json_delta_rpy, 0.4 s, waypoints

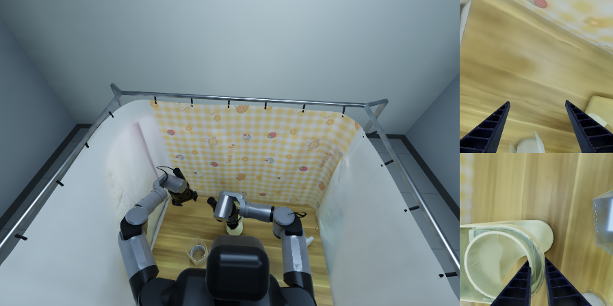R 407 -27 175, 17 -27 -95, -99 -8 -15, 19. L 519 258 157, 19 -9 -98, 35 -93 15, 80. Camera -60 -7 1278, 66 2 -75, 4 -100 1

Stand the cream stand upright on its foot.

{"right": {"position": {"x": 2.0, "y": 0.1, "z": 0.0}, "rotation": {"roll": -0.1, "pitch": 0.1, "yaw": -0.1}, "grip": 0.45}, "left": {"position": {"x": -0.5, "y": -0.5, "z": -0.7}, "rotation": {"roll": 0.0, "pitch": 0.0, "yaw": 0.1}}}
